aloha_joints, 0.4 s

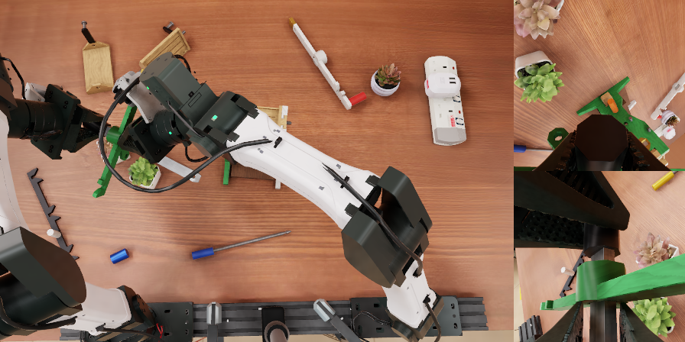R joints 51 120 104 -28 -29 15, 299 235 203, 4 80 -60, 76 -41 -51, 22. L joints 23 96 87 -76 32 -34, 328 293 201, 28 -46 -84, 76 -43 49, 24. Camera 27 19 880, 30 0 -95, -3 -100 -1
[0.393, 1.676, 1.521, -1.327, 0.557, -0.600, 0.26, 0.893, 2.089, 1.820, -0.482, -0.501, 0.256, 0.24]

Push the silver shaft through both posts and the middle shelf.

[0.394, 1.676, 1.521, -1.327, 0.557, -0.600, 0.00, 0.898, 2.134, 1.875, -0.484, -0.494, 0.271, 0.23]
